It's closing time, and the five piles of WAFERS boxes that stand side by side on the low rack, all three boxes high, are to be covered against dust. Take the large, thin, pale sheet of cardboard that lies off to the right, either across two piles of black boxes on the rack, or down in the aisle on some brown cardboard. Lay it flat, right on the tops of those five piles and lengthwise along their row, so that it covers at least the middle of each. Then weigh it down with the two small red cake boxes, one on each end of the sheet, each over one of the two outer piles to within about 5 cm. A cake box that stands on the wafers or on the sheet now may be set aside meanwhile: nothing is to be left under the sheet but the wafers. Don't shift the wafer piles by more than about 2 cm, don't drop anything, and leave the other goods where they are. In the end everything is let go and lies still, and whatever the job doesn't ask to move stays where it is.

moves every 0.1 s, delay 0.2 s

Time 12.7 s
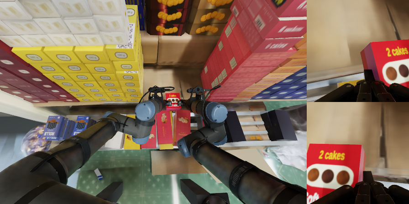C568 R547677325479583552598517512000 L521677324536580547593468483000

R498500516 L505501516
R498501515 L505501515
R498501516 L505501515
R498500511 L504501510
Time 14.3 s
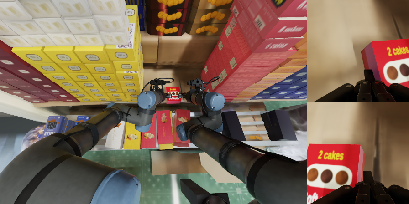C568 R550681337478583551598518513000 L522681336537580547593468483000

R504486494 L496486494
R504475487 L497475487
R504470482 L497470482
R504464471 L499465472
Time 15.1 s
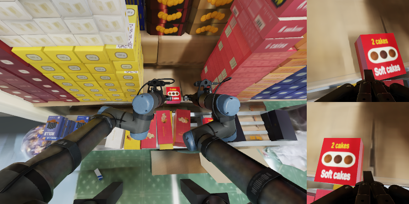C568 R553665325478583551598518513000 L520665324537580547593468483000

R501473470 L501474470
R501486483 L501486484
R501494493 L500494493
hold
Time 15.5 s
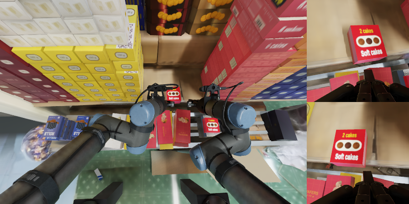C568 R553653312478583552598518513000 L520653311537580547593468483000

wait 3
L485501499499499500500
L449499495498499501500
L408498486497500501500
L384498473
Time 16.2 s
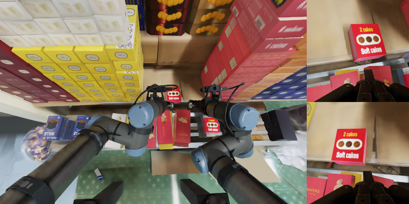C568 R553653312478583551598518513000 L514653310536581546593468484000

L388500461498501499500
L410502458500500498500
L444502469
L476502485
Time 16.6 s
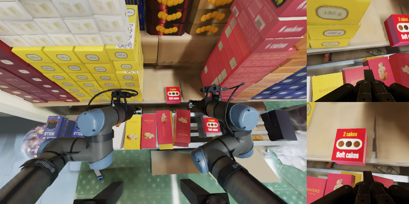C568 R553653312478583551598518513000 L478653301536582544593467484000

L495500497
hold
hold
hold
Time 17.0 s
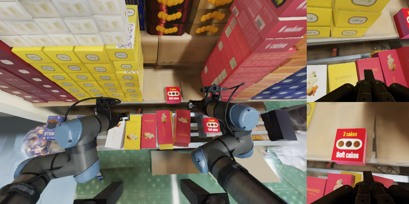C568 R553653312478583551598518513000 L468654295537581545593466484000

L497500501
L486502502499500501500
L469504505498500502500
L452505506497500503500
L438505506497500503500
L427506502496500504500
L418506497496500503500
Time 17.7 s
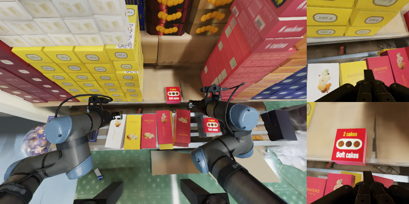C568 R553653312478583551598518513000 L456655297535584542594468485000

L413505490496500502500
L411503483496501501500
L412501476497501500500
L416499470498501498500
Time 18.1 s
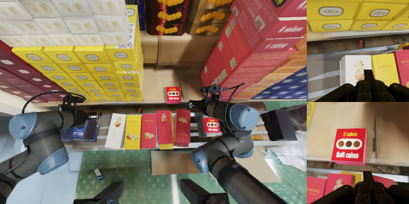C568 R553653312478583551598518513000 L422658294532587537595471487000

L421498465500500497500
L429495462501500497500
L437494460502500497500
L447492461503500496500
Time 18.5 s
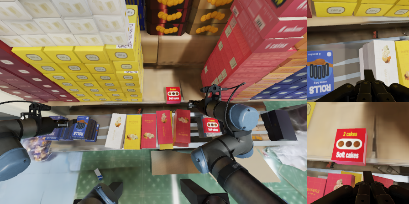C568 R553653312478583551598518513000 L396658284535587535594468486000

L456493465503500496500
L466493470503500497500
L475494477503500498500
L486496486
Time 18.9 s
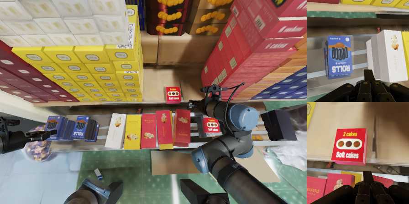C568 R553653312478583551598518513000 L376655269539584538592464485000

L493497494
L498499499
hold
hold
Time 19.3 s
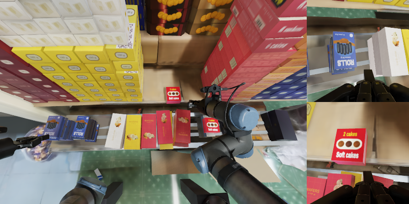C568 R553653312478583551598518513000 L372654265540583539592463485000

hold
R503500501
R513502502499502500500
R527505504499505500500
R543508505498508499500
R557511505498510499500
R572514502496513499500
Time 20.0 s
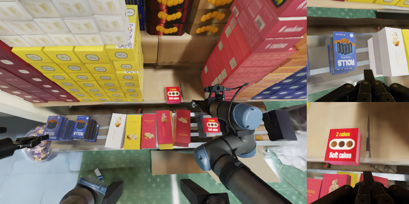C568 R559655313480584551598518509000 L372654265540583539592463485000

R583515499496515500500
R594517492496517501500
R602519484496519501500
R609520475495521501500
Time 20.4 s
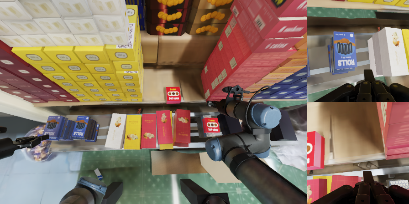C568 R586660313489586550598517492000 L372654265540583539592463485000

R612522464494522501500
R614523453495523502500
R613524441495524503500
R610524429495524504500
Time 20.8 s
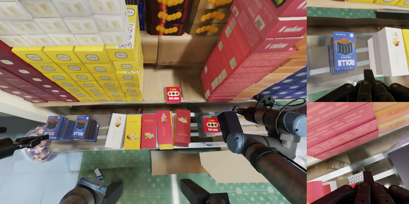C568 R631669300502589545591517462000 L372654265540583539592463485000

R604524418495525505500
R596524408496525505500
R586523400497525505500
R575523394498525505500
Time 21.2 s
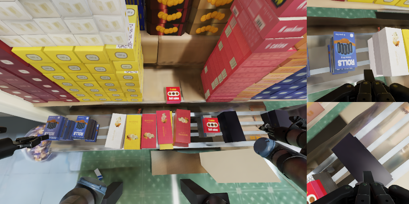C568 R669678271510592537573519434000 L372654265540583539592463485000

R564523390498525506500
R552522389499524506500
R540521390499523506500
R528519393500522505500
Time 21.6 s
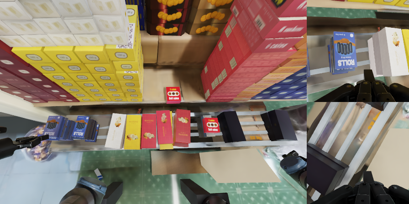C568 R694686230514594531547521414000 L372654265540583539592463485000

R518518399500521505500
R510516406501519504500
R504515416501517504500
R499513426501515503500
